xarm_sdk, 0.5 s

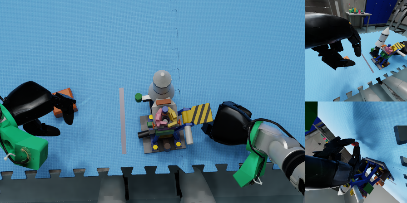R 317 -160 36, 46 -7 -88, 11 99 -2, 13, tips -2 73 132, -2 93 130, -43 38 56. L 299 199 188, -19 -32 -93, -61 78 -15, 20, tips 11 -73 132, 10 -97 132, -37 -38 67. Camera 79 29 1040, 29 -2 -96, -7 -100 0
right.set_servo_cartesian([317.3, -159.6, 35.6, -178.7, 28.0, 174.1])
right.set_gripper_position(106)
right.move_thumb(-1.8, 72.6, 132.0)
right.move_index(-1.7, 93.4, 130.2)
right.move_middle(-42.9, 38.4, 56.3)
left.set_servo_cartesian([298.7, 199.4, 187.8, -170.9, -19.8, -145.3])
left.set_gripper_position(162)
left.move_thumb(10.8, -73.3, 131.6)
left.move_index(9.6, -96.6, 132.2)
left.move_middle(-37.5, -37.6, 66.7)

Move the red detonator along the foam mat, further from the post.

right.set_servo_cartesian([320.1, -154.8, 45.8, -180.1, 28.9, 173.5])
right.set_gripper_position(0)
right.move_thumb(-1.9, 72.0, 132.2)
right.move_index(-1.7, 93.5, 130.3)
right.move_middle(-42.9, 38.4, 56.2)
left.set_servo_cartesian([299.1, 199.5, 188.2, -170.8, -19.9, -145.2])
left.set_gripper_position(214)
left.move_thumb(10.9, -74.0, 131.4)
left.move_index(9.8, -95.9, 131.9)
left.move_middle(-37.5, -37.6, 66.6)
